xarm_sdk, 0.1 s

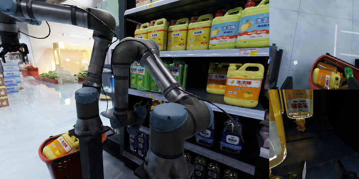R 496 187 200, 90 31 30, -33 94 0, 52. L -184 667 530, 7 36 -93, 99 10 12, 88. Camera -396 -396 538, 77 60 -21, 61 -79 0
right.set_servo_cartesian([495.8, 186.6, 199.7, 0.0, 72.4, 19.2])
right.set_gripper_position(508)
left.set_servo_cartesian([-184.1, 667.2, 530.4, 172.9, -20.2, 98.2])
left.set_gripper_position(850)

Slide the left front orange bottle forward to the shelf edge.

right.set_servo_cartesian([504.6, 198.5, 201.4, 0.1, 73.0, 20.2])
right.set_gripper_position(507)
left.set_servo_cartesian([-184.0, 667.1, 530.2, 172.8, -20.2, 98.2])
